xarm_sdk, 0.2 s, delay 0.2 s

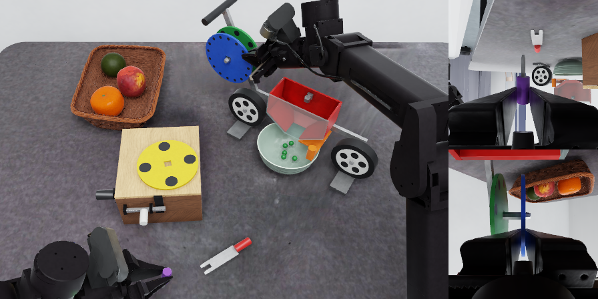R 551 -54 213, 51 73 -46, -82 57 0, 5. L 124 90 107, 39 -80 -46, 90 44 -1, 14. Camera -138 0 753, 63 -1 -78, 0 -100 1
right.set_servo_cartesian([550.8, -53.5, 212.5, 179.9, 62.6, -124.9])
right.set_gripper_position(48)
left.set_servo_cartesian([123.7, 89.6, 106.9, -179.3, 62.8, 116.9])
left.set_gripper_position(138)

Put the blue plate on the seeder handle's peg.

right.set_servo_cartesian([555.4, -56.2, 211.7, 180.9, 62.6, -123.7])
right.set_gripper_position(0)
left.set_servo_cartesian([123.8, 89.6, 107.1, -179.4, 62.9, 116.8])
left.set_gripper_position(0)
